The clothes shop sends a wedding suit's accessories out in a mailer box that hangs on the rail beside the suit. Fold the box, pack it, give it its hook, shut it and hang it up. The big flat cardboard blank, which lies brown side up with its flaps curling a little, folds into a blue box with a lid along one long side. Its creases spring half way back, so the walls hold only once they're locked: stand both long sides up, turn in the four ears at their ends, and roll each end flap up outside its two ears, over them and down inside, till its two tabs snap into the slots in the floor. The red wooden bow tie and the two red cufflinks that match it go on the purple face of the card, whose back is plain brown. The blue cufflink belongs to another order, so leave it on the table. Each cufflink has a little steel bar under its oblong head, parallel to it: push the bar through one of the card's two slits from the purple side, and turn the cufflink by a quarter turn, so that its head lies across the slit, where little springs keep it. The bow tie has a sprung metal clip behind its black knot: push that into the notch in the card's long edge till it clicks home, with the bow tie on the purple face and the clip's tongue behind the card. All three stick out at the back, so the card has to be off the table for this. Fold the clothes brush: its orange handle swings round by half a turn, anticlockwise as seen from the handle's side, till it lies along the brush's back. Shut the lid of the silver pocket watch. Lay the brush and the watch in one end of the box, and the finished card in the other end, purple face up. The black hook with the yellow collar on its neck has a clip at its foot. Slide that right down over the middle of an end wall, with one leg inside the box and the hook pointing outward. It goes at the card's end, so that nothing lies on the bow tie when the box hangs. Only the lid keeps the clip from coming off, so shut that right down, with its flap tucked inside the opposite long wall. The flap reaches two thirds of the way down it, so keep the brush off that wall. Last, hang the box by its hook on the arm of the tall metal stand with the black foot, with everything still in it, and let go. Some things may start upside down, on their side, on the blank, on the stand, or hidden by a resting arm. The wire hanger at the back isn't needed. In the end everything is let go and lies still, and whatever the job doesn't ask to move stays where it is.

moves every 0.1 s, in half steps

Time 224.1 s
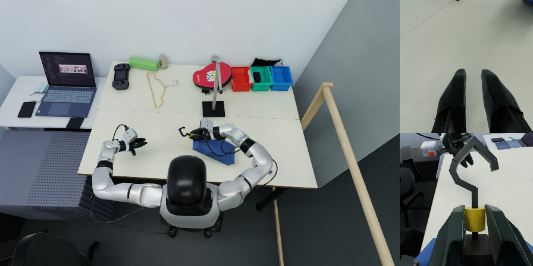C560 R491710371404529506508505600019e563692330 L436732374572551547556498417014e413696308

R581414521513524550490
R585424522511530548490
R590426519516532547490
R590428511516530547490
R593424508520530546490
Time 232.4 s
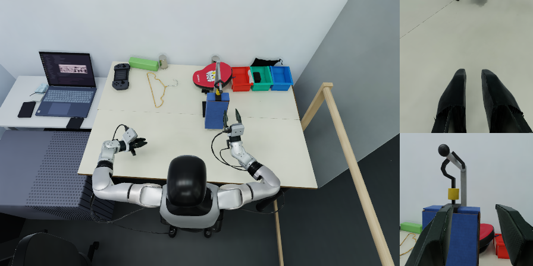C560 R534689390484459590599500517042e570705313 L436732374572551547556498417014e413696308

R524500479503492503500
R523506481501492502500
R529510482500494502500
R524506485500494502500
R522506487
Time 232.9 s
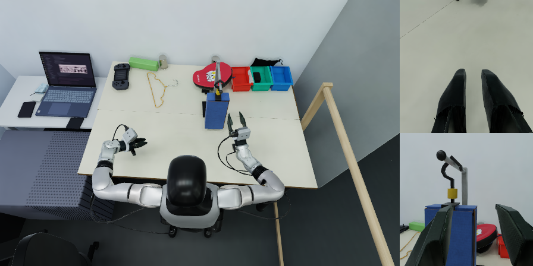C560 R538690386479458588597500523042e572703308 L436732374572551547556498417014e413696308

R521506489e505502479
R519508490500498502500e503504480
R519506490
R516504492500496500500
R514504493
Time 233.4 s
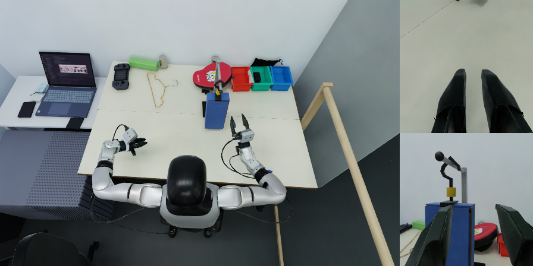C560 R541690384476458588596501526042e573702305 L436732374572551547556498417014e413696308

R511504496
R508506500
R508506500
R508508500
R508506500
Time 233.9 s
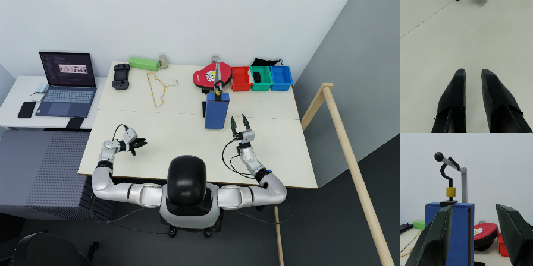C560 R541691384476458588596501527042e573702304 L436732374572551547556498417014e413696308

R506504499
R504502501
hold
hold
hold
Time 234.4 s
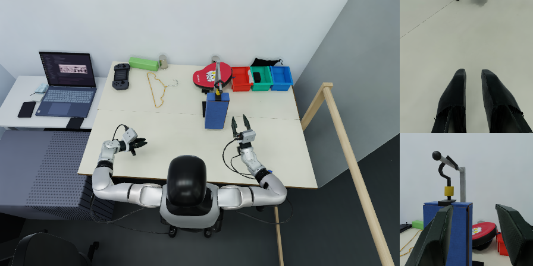C560 R542691384477459588597501526042e573702304 L436732374572551547556498417014e413696308

hold
hold
hold
hold
hold
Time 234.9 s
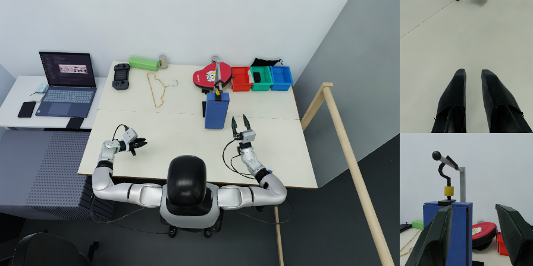C560 R542691384477459588597501526042e573702304 L436732374572551547556498417014e413696308

hold
hold
hold
hold
hold
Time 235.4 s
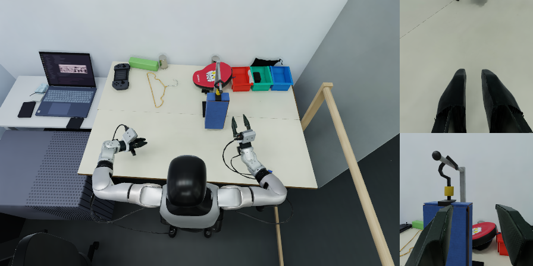C560 R542691384477459588597501526042e573702304 L436732374572551547556498417014e413696308

done
